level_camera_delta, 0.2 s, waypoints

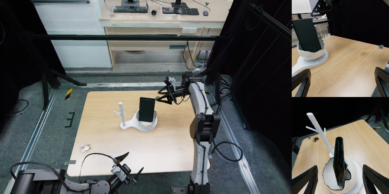R 100 647 527, -93 38 2, 12 24 96, 69. L -37 738 189, 68 5 73, 73 6 -68, 97. Camera 885, 2 78 62, 100 -3 0

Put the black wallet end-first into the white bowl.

done
